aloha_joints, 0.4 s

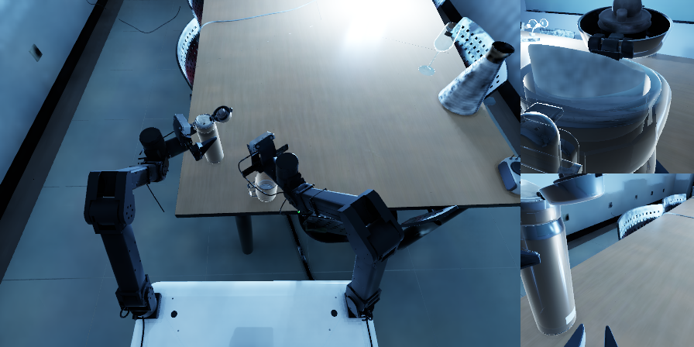R joints 33 105 56 45 -3 -1, 446 3 183, 80 59 -12, 60 -80 0, 11. L joints -2 121 71 49 59 2, 510 149 178, 51 -86 0, -86 -51 0, 66. Camera -84 -24 891, 52 0 -86, 0 -100 0
[-0.034, 2.104, 1.239, 0.858, 1.027, 0.037, 0.77, 0.570, 1.841, 0.981, 0.779, -0.046, -0.020, 0.13]

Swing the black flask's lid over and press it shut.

[-0.016, 2.151, 1.218, 0.893, 1.043, 0.036, 0.59, 0.575, 1.896, 1.076, 0.735, -0.090, -0.024, 0.00]
